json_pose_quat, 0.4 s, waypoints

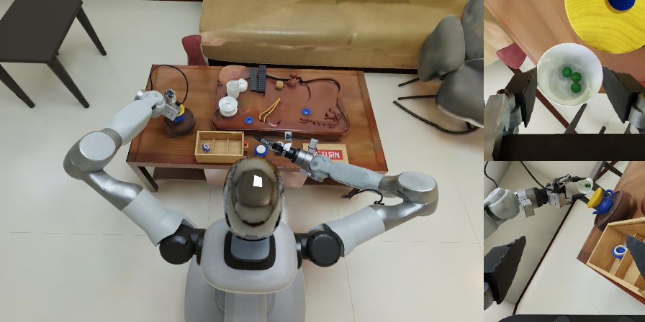R 467 -21 209, 41 91 4, 48 -18 -86, 85. L 692 394 175, 71 5 -70, -59 58 -56, 54. Camera -157 22 1176, 47 1 -88, 4 -100 1
{"right": {"position": [0.467, -0.021, 0.209], "rotation": [0.639, -0.692, -0.041, -0.333], "gripper": 0.085}, "left": {"position": [0.692, 0.394, 0.175], "rotation": [0.352, -0.433, 0.815, -0.157], "gripper": 0.054}}

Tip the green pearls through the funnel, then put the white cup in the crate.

{"right": {"position": [0.468, -0.021, 0.210], "rotation": [0.638, -0.693, -0.042, -0.333]}, "left": {"position": [0.683, 0.383, 0.170], "rotation": [0.426, -0.397, 0.799, -0.149], "gripper": 0.048}}
